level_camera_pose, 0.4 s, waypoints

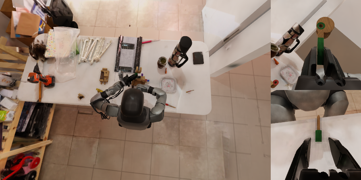R -4 1029 110, -18 77 -61, -97 -3 25, 35. L 1 743 267, 84 -40 37, 0 -67 -74, 11. Camera 1044, -1 98 21, 100 1 0
R499757278482577439403497525035 L500686317584460537500433426011

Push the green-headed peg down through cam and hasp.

R499759276483577439403498524031 L500686317584460537500433426000
